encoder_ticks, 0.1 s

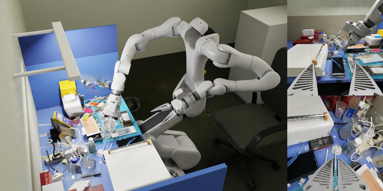R joints -6 -4 -90 -65 65 -49 4, 642 196 66, 40 43 -81, 89 -41 21, 11. L joints 163 32 -19 -164 -34 16 27, 360 261 162, 92 0 -39, -1 -100 -1, 119. Camera 888 1482 1228, -28 -77 -56, -94 34 0
1984,2000,1020,1311,2784,1485,2093,11,3906,2416,1835,178,1662,2230,2356,119

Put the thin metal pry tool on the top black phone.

1993,1987,1006,1284,2797,1502,2078,11,3906,2416,1835,178,1662,2230,2356,119
